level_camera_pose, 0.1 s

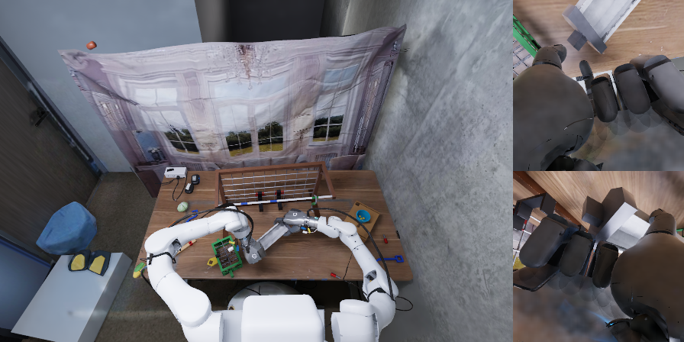R 103 1225 597, -36 93 3, 64 27 -72, 62, tips -58 -134 232, -57 -213 233, -17 -147 130, 6 -146 128, 25 -145 122. L -59 1190 460, 11 80 59, 68 37 -63, 26, tips -77 148 218, -78 182 219, -37 148 124, -17 150 124, 3 154 118. Camera 1346, -2 77 63, 100 3 0
R526806399464593503564527428062t500500500i500500500m500500500r500500500l500500500 L485797365511580559568537437026t500500500i500500500m500500500r500500500l500500500

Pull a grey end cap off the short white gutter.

R526806400463593503564528428019 L487797363514580559560540431028i500499500
